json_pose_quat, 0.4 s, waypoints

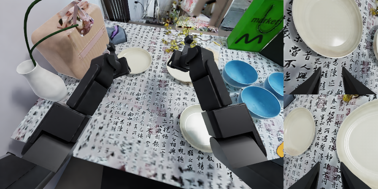R 640 -121 92, 51 36 -78, 2 -91 -41, 37. L 620 100 70, 47 -36 -80, 2 -91 42, 37. Base. Camera 218 24 543, 50 0 -87, 0 -100 0
{"right": {"position": [0.640, -0.121, 0.092], "rotation": [0.203, -0.943, 0.048, -0.259], "gripper": 0.037}, "left": {"position": [0.620, 0.100, 0.070], "rotation": [0.208, 0.947, 0.063, 0.236], "gripper": 0.037}, "base": [0.000, 0.000, 0.000]}

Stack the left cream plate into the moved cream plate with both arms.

{"right": {"position": [0.724, -0.063, 0.071], "rotation": [0.215, -0.947, 0.000, -0.237], "gripper": 0.038}, "left": {"position": [0.684, 0.168, 0.054], "rotation": [0.186, 0.944, 0.112, 0.248], "gripper": 0.038}}
